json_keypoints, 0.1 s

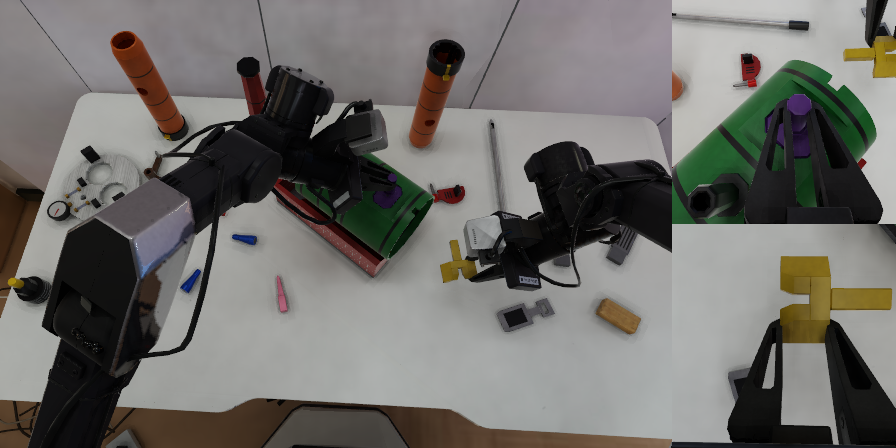R 345 -189 110, -9 50 -86, 99 11 -4, 27. L 441 -49 193, 10 -85 -52, -99 -12 0, 13. Camera 146 11 729, 39 1 -92, 4 -100 0
{"right": {"points": [355.5, -248.8, 213.7, 321.7, -191.7, 111.0, 368.4, -186.6, 109.2]}, "left": {"points": [429.3, 52.7, 255.5, 425.3, -51.2, 193.4, 457.6, -47.4, 193.4]}}

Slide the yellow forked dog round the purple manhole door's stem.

{"right": {"points": [366.2, -241.1, 257.6, 358.6, -184.2, 151.7, 378.6, -184.8, 151.9]}, "left": {"points": [429.3, 52.6, 255.5, 431.5, -50.5, 193.3, 451.4, -48.1, 193.3]}}
